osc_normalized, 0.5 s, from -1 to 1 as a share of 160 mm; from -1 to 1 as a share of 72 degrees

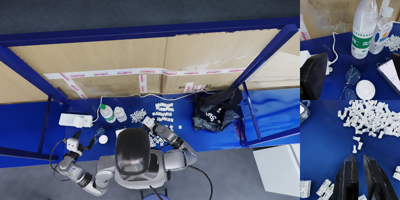R 236 -27 23, 45 57 -69, 78 -62 0, 11. L 163 281 181, 89 -36 -29, -37 -93 4, 80. Camera -34 -40 1026, 40 -2 -91, -7 -100 0

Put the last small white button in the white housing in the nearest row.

[-0.004, 0.005, 0.004, 0.002, 0.000, 0.001, 0.74, 0.000, 0.000, 0.000, 0.000, 0.000, 0.000, -1.00]
